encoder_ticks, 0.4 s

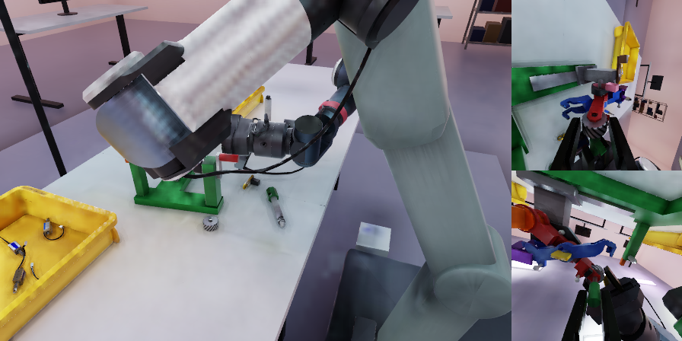R joints -22 -15 66 -87 -85 -63 3, 324 15 155, 98 19 1, -18 95 -27, 16. L joints -53 56 -52 -101 84 34 41, 376 29 158, 21 -73 -65, 10 -64 76, 36. Camera -87 676 538, 33 -77 -54, -92 -39 -1
1796,1876,2794,1056,1082,1331,2082,16,1443,2690,1461,898,3007,2438,2513,36

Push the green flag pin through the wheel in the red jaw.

1788,1877,2790,1062,1079,1334,2083,0,1443,2689,1462,899,3012,2440,2514,45
